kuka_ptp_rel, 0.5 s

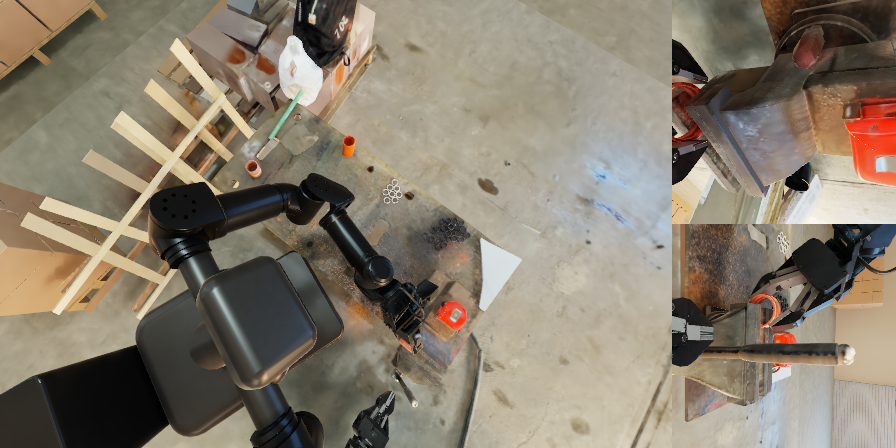R joints 84 -21 -30 -128 -32 -21 23, 172 -363 199, 89 29 -34, 31 -95 0, 0. L joints -55 1 -85 -85 157 1 49, 301 -280 183, -10 -67 -73, 24 -73 64, 47. Camera 205 -24 1034, 12 19 -98, 85 -52 0

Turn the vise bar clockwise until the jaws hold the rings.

R: PTP_REL {A1 -0.06, A2 0.07, A3 0.07, A4 0.05, A5 0.05, A6 -0.09, A7 0.04}
L: PTP_REL {A1 0.22, A2 0.14, A3 0.01, A4 -0.35, A5 -0.02, A6 -0.43, A7 -0.28}
L: GRIP(66.0)
